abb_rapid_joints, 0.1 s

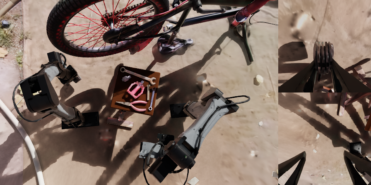R joints 131 86 94 -88 0 54, -181 -100 348, -13 14 -98, 96 -21 -16, 97. L joints 12 100 45 -32 7 -23, 266 346 77, 7 -11 -99, 57 -81 13, 36. Camera -46 -21 1158, 16 -2 -99, -10 -100 0
T_ROB_R: MoveAbsJ [131.0,85.5,94.3,-88.0,-0.1,53.9], vmax, fine, tool0;
T_ROB_R: g_MoveTo 97.4;
T_ROB_L: MoveAbsJ [12.5,100.4,44.9,-31.7,7.3,-23.0], vmax, fine, tool0;
T_ROB_L: g_MoveTo 35.7;

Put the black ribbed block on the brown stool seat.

T_ROB_R: g_MoveTo 98.2;
T_ROB_L: MoveAbsJ [10.2,80.3,34.6,-36.7,13.1,-18.8], vmax, fine, tool0;
T_ROB_L: g_MoveTo 0.0;
